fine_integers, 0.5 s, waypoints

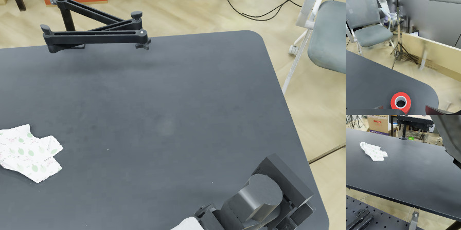R 325 -493 104, 51 -76 -40, -83 -56 0, 71. Camera 55 -266 804, 57 0 -82, -1 -100 0
32539,-49289,10396,20011,-10697,13118,7101

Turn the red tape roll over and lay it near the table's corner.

31153,-46881,8996,20908,-11097,12150,7195
